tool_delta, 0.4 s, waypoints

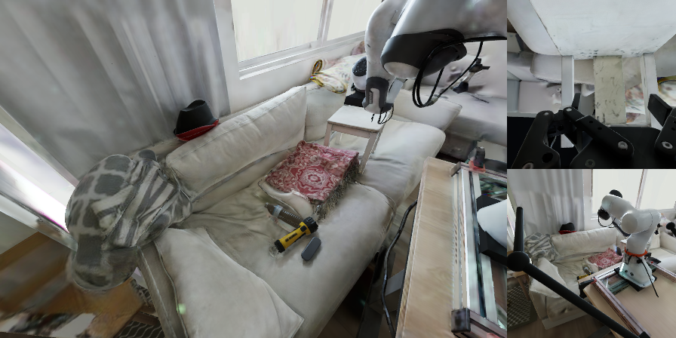R 568 395 931, 55 56 62, -76 3 65, 88. Camera 825, -5 69 72, 100 7 0

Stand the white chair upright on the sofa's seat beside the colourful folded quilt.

R501497498500501500500
